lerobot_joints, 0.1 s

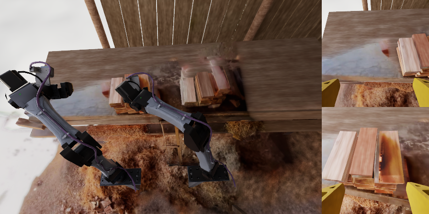R joints 53 115 107 -41 32 32, 386 136 233, 76 12 -63, 16 -99 0, 76. L joints 48 98 117 -70 34 35, 339 463 361, 76 0 -65, 0 -100 0, 93. Camera -129 11 959, 50 -1 -87, -4 -100 -1
{"right_j1.pos": 52.9, "right_j2.pos": 115.0, "right_j3.pos": 107.2, "right_j4.pos": -40.8, "right_j5.pos": 32.1, "right_j6.pos": 31.6, "right_grip.pos": 82, "left_j1.pos": 47.9, "left_j2.pos": 97.7, "left_j3.pos": 116.6, "left_j4.pos": -70.0, "left_j5.pos": 34.1, "left_j6.pos": 35.0, "left_grip.pos": 100}

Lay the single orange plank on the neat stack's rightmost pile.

{"right_j1.pos": 53.0, "right_j2.pos": 114.8, "right_j3.pos": 107.5, "right_j4.pos": -42.3, "right_j5.pos": 32.3, "right_j6.pos": 32.0, "right_grip.pos": 81, "left_j1.pos": 47.9, "left_j2.pos": 97.7, "left_j3.pos": 116.6, "left_j4.pos": -70.0, "left_j5.pos": 34.1, "left_j6.pos": 35.0, "left_grip.pos": 100}
